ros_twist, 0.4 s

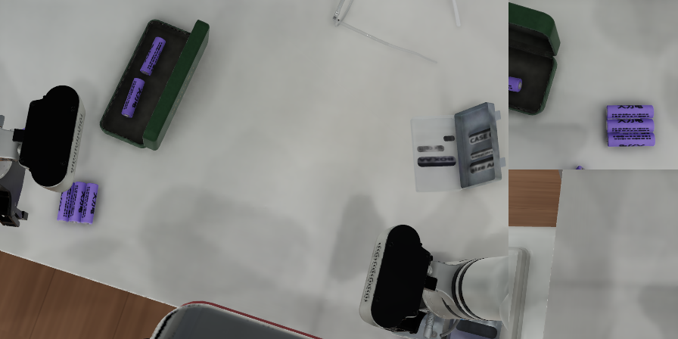R 225 -115 21, -1 26 -96, 100 3 0, 50. L 219 330 69, 0 0 -100, -99 -16 0, 58. Camera 96 16 1017, 22 6 -97, 28 -96 0

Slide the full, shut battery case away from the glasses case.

right_twist: {linear: {x: 0.023, y: -0.017, z: 0.081}, angular: {x: 0.04, y: 0.04, z: -0.19}}
right_gripper: {position: 0.050}
left_twist: {linear: {x: 0.000, y: 0.000, z: 0.000}, angular: {x: 0.00, y: 0.00, z: 0.00}}
left_gripper: {position: 0.059}
